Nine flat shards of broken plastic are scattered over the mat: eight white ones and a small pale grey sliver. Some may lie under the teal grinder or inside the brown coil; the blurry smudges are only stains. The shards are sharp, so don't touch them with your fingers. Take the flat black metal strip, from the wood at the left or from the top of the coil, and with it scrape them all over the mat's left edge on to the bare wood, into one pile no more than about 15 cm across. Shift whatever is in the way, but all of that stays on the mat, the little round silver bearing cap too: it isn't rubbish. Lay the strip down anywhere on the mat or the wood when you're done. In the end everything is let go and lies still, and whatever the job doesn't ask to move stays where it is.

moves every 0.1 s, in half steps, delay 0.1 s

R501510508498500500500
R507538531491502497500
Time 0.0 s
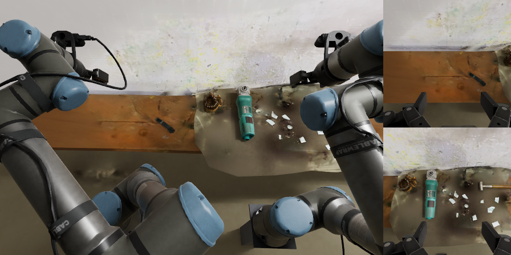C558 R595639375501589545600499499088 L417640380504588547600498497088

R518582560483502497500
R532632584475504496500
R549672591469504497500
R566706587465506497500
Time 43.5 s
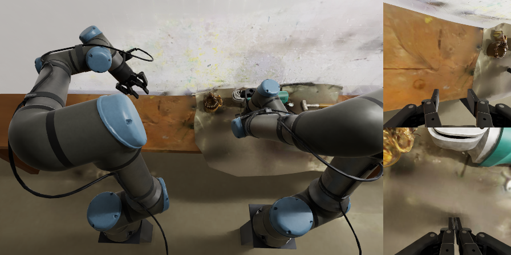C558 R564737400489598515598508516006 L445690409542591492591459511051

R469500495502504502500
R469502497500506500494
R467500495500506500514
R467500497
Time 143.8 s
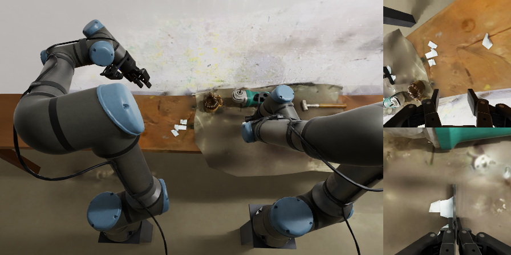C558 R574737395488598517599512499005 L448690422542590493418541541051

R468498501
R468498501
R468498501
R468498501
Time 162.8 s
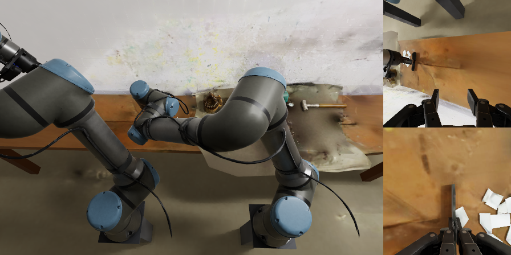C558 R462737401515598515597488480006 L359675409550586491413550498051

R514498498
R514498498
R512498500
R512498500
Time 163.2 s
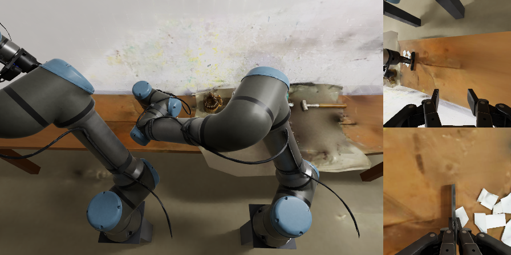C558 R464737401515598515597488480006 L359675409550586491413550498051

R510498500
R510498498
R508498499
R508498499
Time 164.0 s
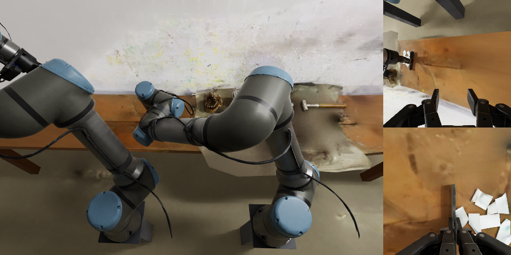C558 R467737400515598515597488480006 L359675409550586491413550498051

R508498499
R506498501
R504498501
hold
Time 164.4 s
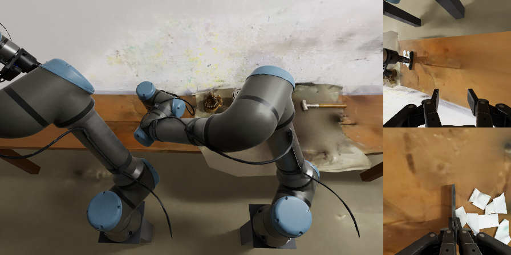C558 R467737400515598515597488480006 L359675409550586491413550498051

R498498500
R496498503
R496498503
hold
hold
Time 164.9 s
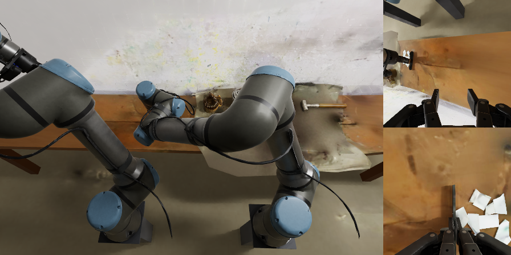C558 R467737400515598515597488480006 L359675409550586491413550498051

hold
hold
R500502500500500498490
hold
hold
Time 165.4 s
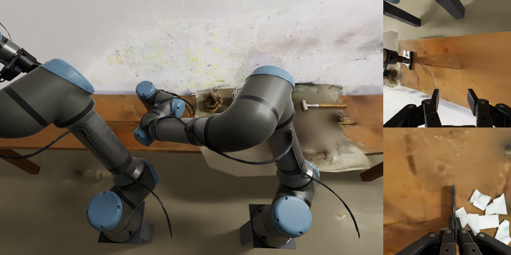C558 R467737400515598515597488480005 L359675409550586491413550498051

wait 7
R500488498
R500476498
R500464500
R496468503
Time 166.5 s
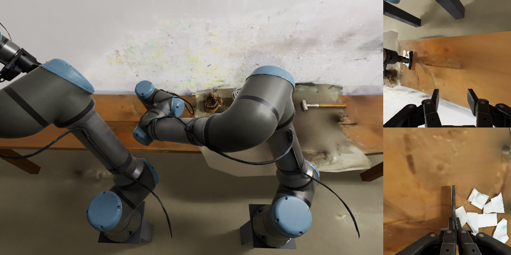C558 R467735400516598514597487480005 L359675409550586491413550498051

R498480502
R498490502
R498492502
R498494502
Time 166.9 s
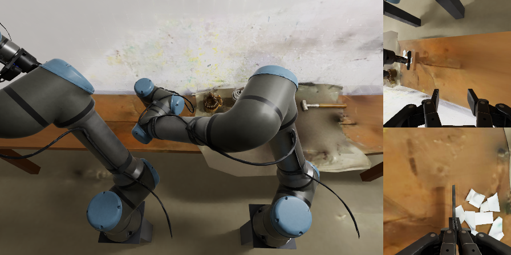C558 R467733400516598514597487480005 L359675409550586491413550498051

R498494502
R498494502
R498494502
R498496502
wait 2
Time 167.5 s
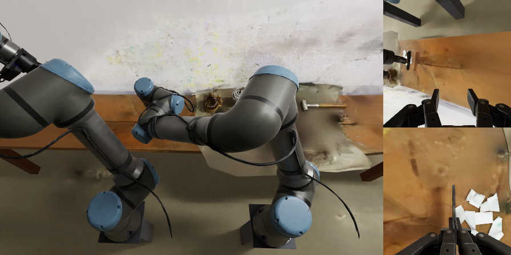C558 R467732400516598515597487480005 L359675409550586491413550498051

hold
R490502504
R463508512499498492496
R432518521496498485496
R414528522495496479496
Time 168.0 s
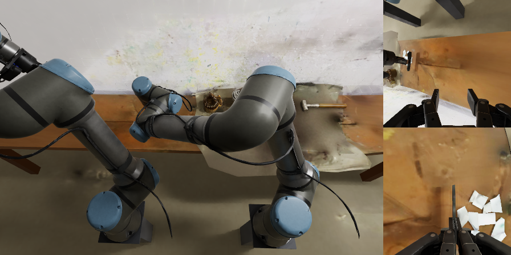C558 R463732402518597514597485480005 L359675409550586491413550498051

R422530519497498480496
R445524511498498486496
R474514504499498492496
R494508499
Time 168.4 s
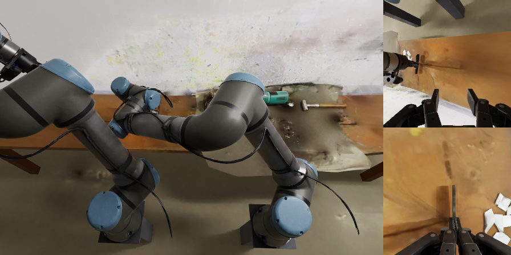C558 R451736405528595513595475482005 L359675409550586491413550498051

R499506496
R499506496
R499506496
R502504498
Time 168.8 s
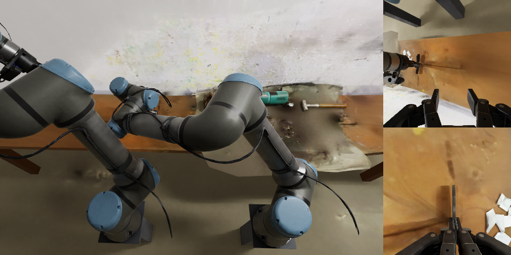C558 R450736405528595513595474483005 L359675409550586491413550498051

hold
hold
R500500500500500500540
R500498500500500500540
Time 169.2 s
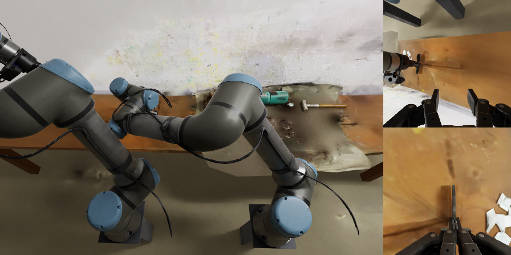C558 R451736405528595513595474483005 L359675409550586491413550498051

R500496500500500500540
R500494500500500500540
R499484494500500500530
R496474488500500500518
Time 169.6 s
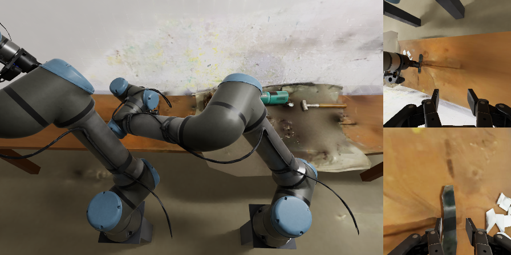C558 R451736405529595512595474483049 L359675409550586491413550498051

R494466485500500500505
R496466485
R494464485
R496462485
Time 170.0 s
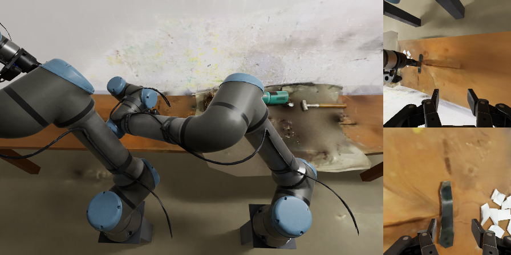C558 R450732402529595512595473483060 L359675409550586491413550498051

R495464483
R496474490
R497486494
R498494500
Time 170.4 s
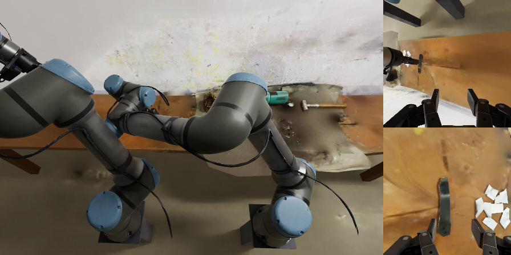C558 R450727400529595512595473483060 L359675409550586491413550498051

R498494500
R498496500
hold
hold
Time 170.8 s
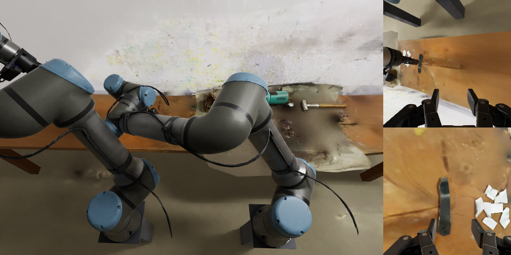C558 R450727400529595512595474483060 L359675409550586491413550498051

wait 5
R510488498500500502500
R534458497499498508500
R571418491498494514500
R611386482497492519500
R637372470498488523500
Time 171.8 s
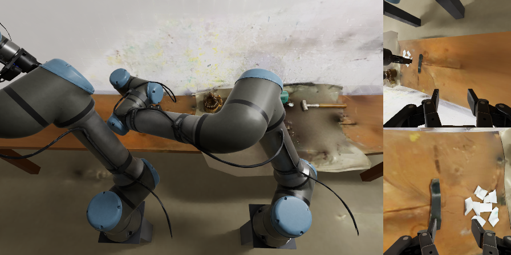C558 R457717398523597512597479485060 L359675409550586491413550498051

R654378459498488525500
R654394451500486524500
R642418449501488520500
R616442455503490518500
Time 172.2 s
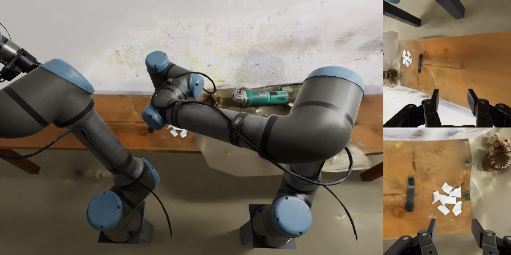C558 R483696391507599513600493493060 L359675409550586491413550498051

R576468470502494512500
R536488486501496506500
R510500496
R502504500
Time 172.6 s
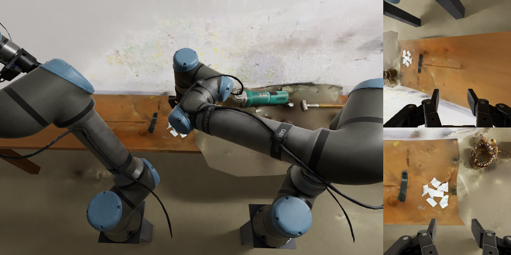C558 R496690386500599514600500497060 L359675409550586491413550498051

R502504500
R502504500
R502504500
hold
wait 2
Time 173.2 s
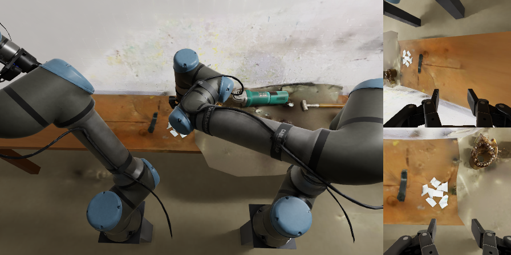C558 R496690386500599514600500497060 L359675409550586491413550498051

hold
hold
hold
hold
